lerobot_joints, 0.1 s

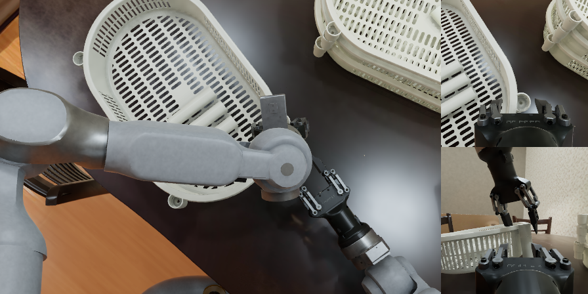R joints -75 38 -15 90 32 44 -2, 411 -157 115, 78 62 6, 62 -78 4, 41. L joints -11 -80 74 -93 -144 -15 -71, 481 -118 132, 46 -9 -88, 12 -98 16, 61. Camera 171 -17 1194, 23 1 -97, 6 -100 0
{"right_j1.pos": -75.1, "right_j2.pos": 37.7, "right_j3.pos": -15.2, "right_j4.pos": 90.4, "right_j5.pos": 32.4, "right_j6.pos": 43.6, "right_j7.pos": -1.8, "right_grip.pos": 41, "left_j1.pos": -10.7, "left_j2.pos": -79.9, "left_j3.pos": 73.5, "left_j4.pos": -93.3, "left_j5.pos": -144.3, "left_j6.pos": -15.1, "left_j7.pos": -70.8, "left_grip.pos": 60}

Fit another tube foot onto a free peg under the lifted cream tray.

{"right_j1.pos": -75.1, "right_j2.pos": 37.7, "right_j3.pos": -15.2, "right_j4.pos": 90.4, "right_j5.pos": 32.4, "right_j6.pos": 43.6, "right_j7.pos": -1.8, "right_grip.pos": 35, "left_j1.pos": -11.9, "left_j2.pos": -78.9, "left_j3.pos": 72.8, "left_j4.pos": -95.3, "left_j5.pos": -144.9, "left_j6.pos": -15.2, "left_j7.pos": -71.9, "left_grip.pos": 61}
